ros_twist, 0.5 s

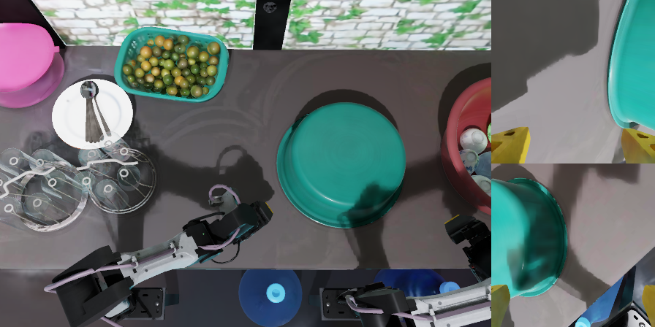R 131 -481 244, 53 0 -85, -69 -59 -43, 93. L 215 -38 67, 38 -53 -76, 41 -64 65, 64. Camera 26 -8 1084, 32 0 -95, 0 -100 0

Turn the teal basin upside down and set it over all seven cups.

right_twist: {linear: {x: 0.000, y: 0.000, z: 0.000}, angular: {x: 0.00, y: 0.00, z: 0.00}}
right_gripper: {position: 0.094}
left_twist: {linear: {x: -0.051, y: 0.067, z: 0.088}, angular: {x: 0.00, y: -0.01, z: 0.00}}
left_gripper: {position: 0.080}
